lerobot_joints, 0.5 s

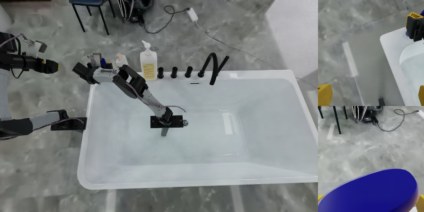R joints 64 127 98 -25 58 47, 356 92 603, 89 -9 -44, -8 -100 4, 80. L joints 4 62 82 -77 14 21, 238 289 767, 55 -20 -81, -34 -94 0, 80. Camera -235 -241 1383, 35 -2 -94, -3 -100 1
{"right_j1.pos": 63.6, "right_j2.pos": 126.9, "right_j3.pos": 97.8, "right_j4.pos": -24.9, "right_j5.pos": 57.7, "right_j6.pos": 46.7, "right_grip.pos": 85, "left_j1.pos": 4.4, "left_j2.pos": 62.3, "left_j3.pos": 82.2, "left_j4.pos": -77.2, "left_j5.pos": 14.2, "left_j6.pos": 20.6, "left_grip.pos": 85}

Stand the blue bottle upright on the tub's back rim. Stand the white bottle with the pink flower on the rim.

{"right_j1.pos": 72.4, "right_j2.pos": 122.5, "right_j3.pos": 106.8, "right_j4.pos": -50.5, "right_j5.pos": 62.0, "right_j6.pos": 62.2, "right_grip.pos": 86, "left_j1.pos": 4.4, "left_j2.pos": 62.3, "left_j3.pos": 82.2, "left_j4.pos": -77.2, "left_j5.pos": 14.2, "left_j6.pos": 20.6, "left_grip.pos": 86}
